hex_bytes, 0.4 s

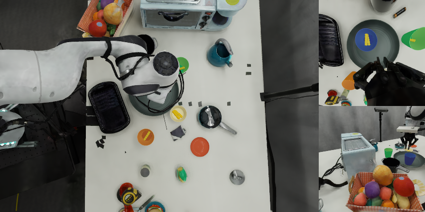R 11 827 137, -2 100 -3, 90 3 44, 20. Camera 938, 0 100 7, 100 0 0

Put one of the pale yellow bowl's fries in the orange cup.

5AC8498247747FF749C66
